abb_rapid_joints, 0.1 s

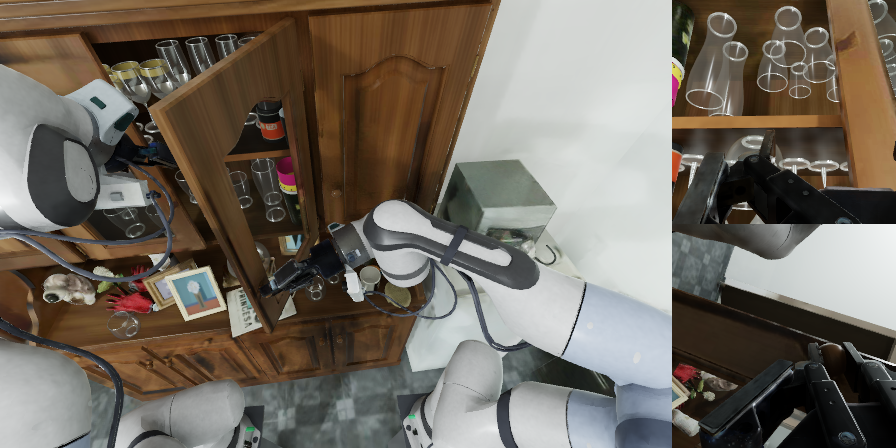R joints 56 -44 -14 -149 71 122 -25, 187 103 523, -33 91 -26, -35 13 93, 22. L joints 14 -46 -5 -111 -7 106 6, 388 324 707, 65 5 -76, -6 100 2, 88. Camera -121 -36 1069, 66 -2 -75, -6 -100 -3
T_ROB_R: MoveAbsJ [56.5,-44.5,-14.2,-148.7,71.2,121.9,-24.7], vmax, fine, tool0;
T_ROB_R: g_MoveTo 21.8;
T_ROB_L: MoveAbsJ [14.3,-46.1,-5.1,-111.4,-7.2,106.4,6.1], vmax, fine, tool0;
T_ROB_L: g_MoveTo 88.0;

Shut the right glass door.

T_ROB_R: MoveAbsJ [58.1,-40.7,-10.7,-146.5,75.9,129.3,-24.4], vmax, fine, tool0;
T_ROB_R: g_MoveTo 0.0;
T_ROB_L: MoveAbsJ [12.3,-51.2,0.0,-117.2,-8.9,108.1,11.6], vmax, fine, tool0;
T_ROB_L: g_MoveTo 87.8;
